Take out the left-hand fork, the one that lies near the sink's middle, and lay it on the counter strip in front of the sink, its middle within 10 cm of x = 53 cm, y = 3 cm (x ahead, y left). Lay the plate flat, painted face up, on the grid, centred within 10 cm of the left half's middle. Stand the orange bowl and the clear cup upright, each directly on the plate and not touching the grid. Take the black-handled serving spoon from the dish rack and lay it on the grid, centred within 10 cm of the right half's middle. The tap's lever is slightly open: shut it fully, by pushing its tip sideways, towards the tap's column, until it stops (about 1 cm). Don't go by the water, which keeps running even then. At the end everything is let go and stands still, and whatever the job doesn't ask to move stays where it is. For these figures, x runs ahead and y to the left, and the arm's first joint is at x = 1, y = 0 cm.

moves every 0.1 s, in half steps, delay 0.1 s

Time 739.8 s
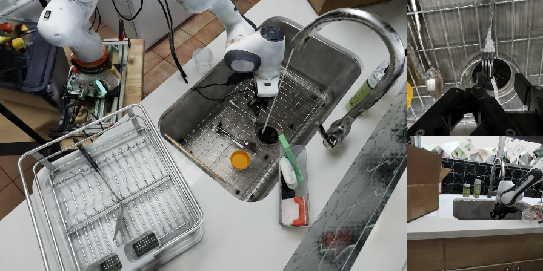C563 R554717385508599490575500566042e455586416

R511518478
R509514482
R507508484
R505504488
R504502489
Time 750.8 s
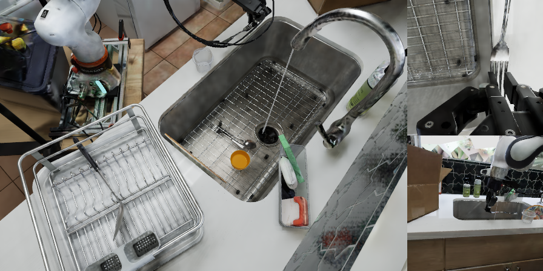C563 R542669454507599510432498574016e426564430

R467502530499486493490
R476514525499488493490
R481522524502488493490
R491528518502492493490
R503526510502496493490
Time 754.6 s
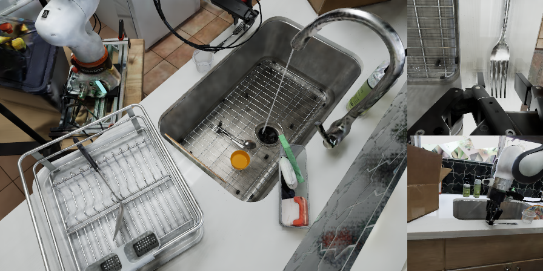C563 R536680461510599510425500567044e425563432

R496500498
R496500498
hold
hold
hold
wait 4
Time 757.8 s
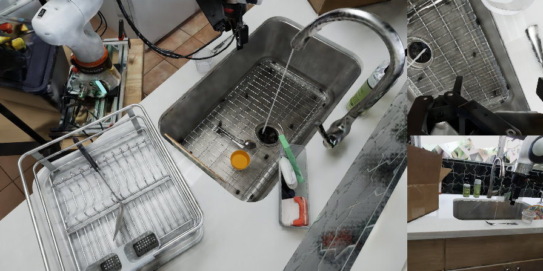C563 R524661418509600503466501594088e406558434

R473492434497526505500
R472492429495528507500
R468492415495532507500
R475494432495526507500
R474494428495526507500
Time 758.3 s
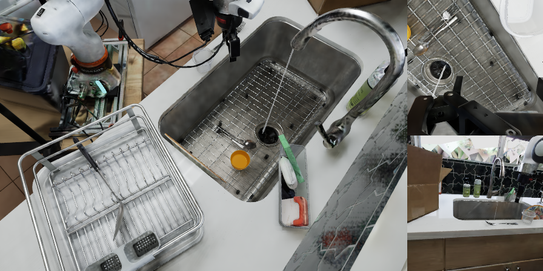C563 R519659403508600501485500599088e404557433

R473496426494528508500
R471494415494532508500
R478496433495526507500
R475496430495526507500
R474498425495528507500
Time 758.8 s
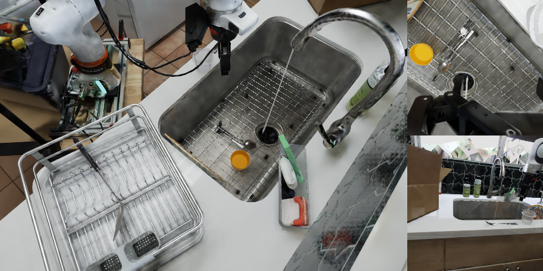C563 R514659391506600499500501600088e403557432

R472498414494532508500
R479498431495526507500
R480500429495526507500
R479504424496528508500
R475506411495532509500
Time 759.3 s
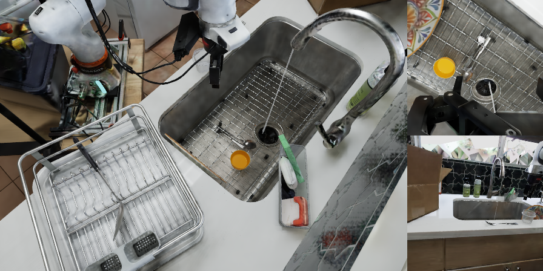C563 R509659378505600496517503598088e403557431

R484506428496526508500
R486510423496526508500
R486514421498528510500
R481518409498532510500
R489516424498526510500
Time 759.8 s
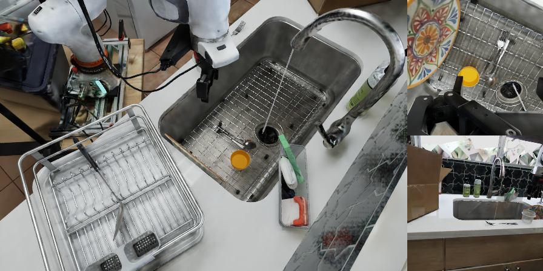C563 R502660363502600494537505593088e404557428

R489518421498526510500
R486520418496528508500
R483524410496530508500
R487520425496524508500
R490522428496522508500
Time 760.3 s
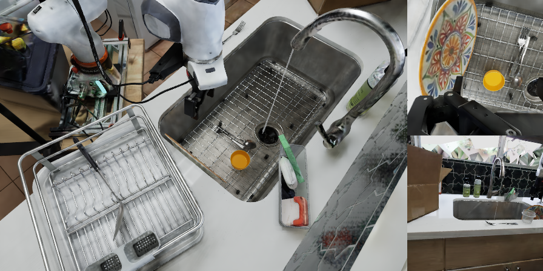C563 R496662350499600493552506585088e406558424

R495520434496520508500
R497520437498518507500
R498518442498516507500
R501518448498514507500
R501516455498512507500
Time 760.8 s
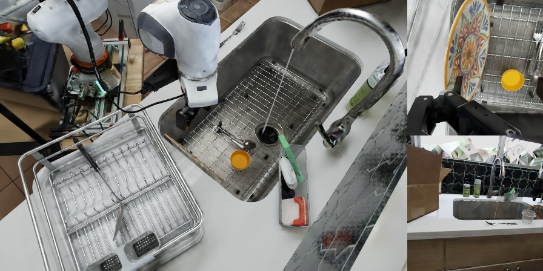C563 R493665342497600493560507579088e409559420

R505514465497508505500
R504512468497508505500
R504512468497508505500
R505512465495508507500
R505512462495508507500
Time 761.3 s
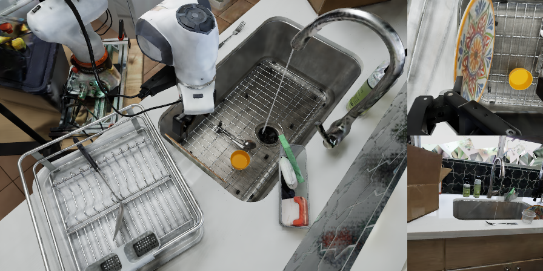C563 R492666340496600494564507577088e410559419

R506512464497506505500
R508512470497504505500
R509510474497502505500
R511510478497502505500
R512510480497502505500
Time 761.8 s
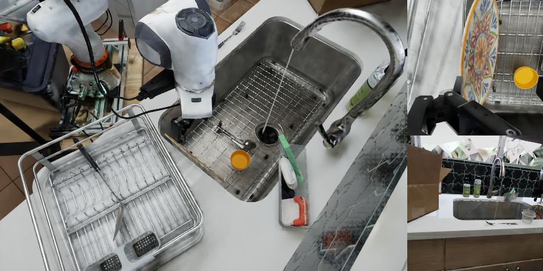C563 R491666337495600493566508575088e411560417

R510510481497502505500
R510510484
R509508490
R507504496
R504498502
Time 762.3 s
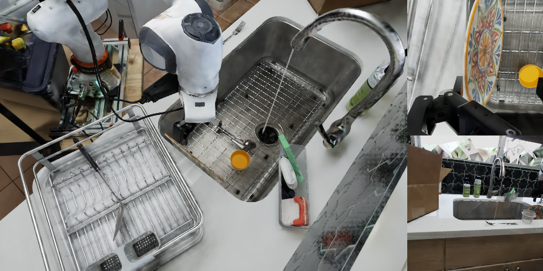C563 R492668334493599492566511574088e412560415

R499496506
R496494508
R495496507
R494496505
R495496504
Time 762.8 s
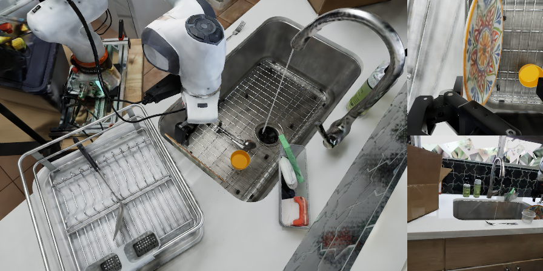C563 R493668334493599492566511574088e413561415

R495496504
R495496504
R497496503
R497498503
R497500503
R497502503
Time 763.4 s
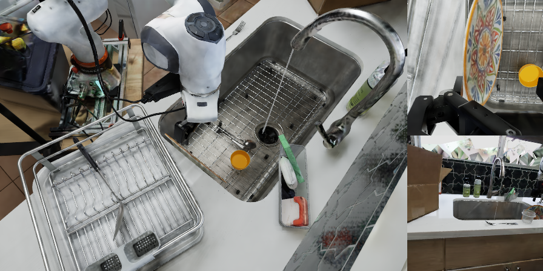C563 R493667335493599492566511574088e413561415

R497504503
R497504503
R497504503
hold
hold
hold
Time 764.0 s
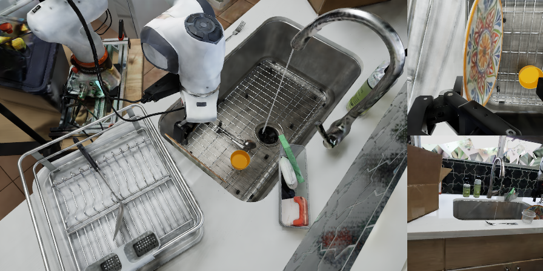C563 R492667335492599492566511574088e413561415

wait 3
R499514490
R496526485
R492542478
R491552471
R492552468500498500500
R496550470
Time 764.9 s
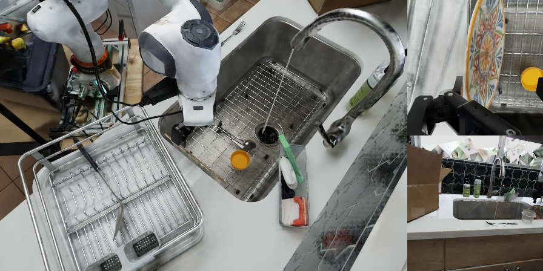C563 R490672334493599492567511574088e413561414

R500544474
R501538479
R502532480
R502530483502496499465
R502528483503496497465
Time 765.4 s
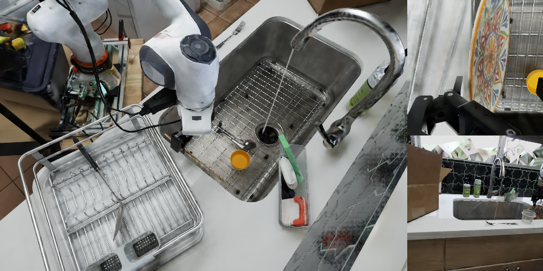C563 R490677333493599492567511573086e415562412

R502528483505496496468
R503526485506496495477
R505522488512496490487
R508520491517496483500
R508516491516496484500
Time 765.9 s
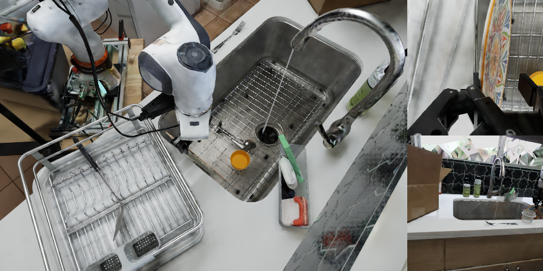C563 R489680332494600495567508574052e416562411

R508512491509496490500
R509512492505496493500
R512510495503496495500
R512510495505496496460
R512510495505498496460
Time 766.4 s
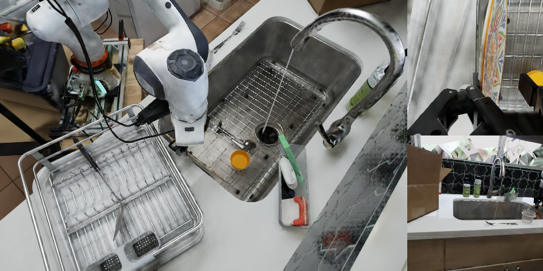C563 R489681331498600498567503574051e415563410

R511510494503498497460
R509508492503498497460
R506504492502500499469
R504498492500500500478
R502496493500500500487
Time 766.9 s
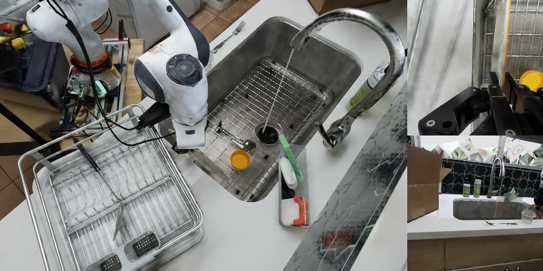C563 R490682331500600500566500575005e416563409

R500496497500500500495
R499498498500500500495
R499498498500500500495
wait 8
R500488503
R501478504
R508458509
R512440514503502500495
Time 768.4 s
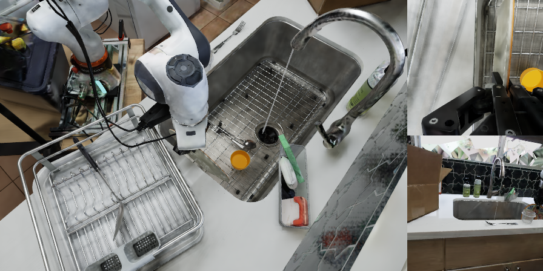C563 R491681330501600500566500575005e416563409

R519426523
R527418529505502496495
R527428532505502496495
R521442532
R510462525
